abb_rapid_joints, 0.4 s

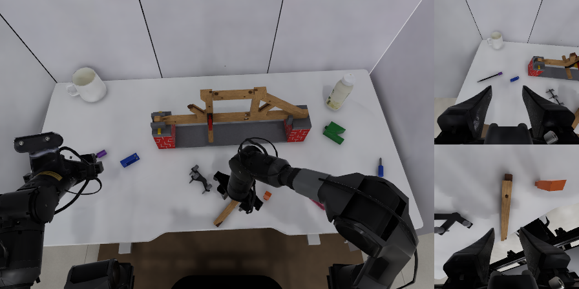R joints 53 112 -71 11 55 81, 197 -10 65, -14 10 -99, -60 -80 1, 47. L joints 9 45 -45 1 49 -1, 231 348 269, 66 13 -74, 19 -98 -1, 59. Camera -5 23 834, 44 2 -90, 1 -100 -2
T_ROB_R: MoveAbsJ [52.7,112.3,-70.6,11.0,54.8,80.9], vmax, fine, tool0;
T_ROB_R: g_MoveTo 47.3;
T_ROB_L: MoveAbsJ [9.4,45.3,-44.6,0.6,49.3,-0.7], vmax, fine, tool0;
T_ROB_L: g_MoveTo 59.1;

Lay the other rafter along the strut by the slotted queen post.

T_ROB_R: MoveAbsJ [52.1,112.6,-70.0,12.1,53.8,82.1], vmax, fine, tool0;
T_ROB_R: g_MoveTo 47.8;
T_ROB_L: g_MoveTo 59.9;
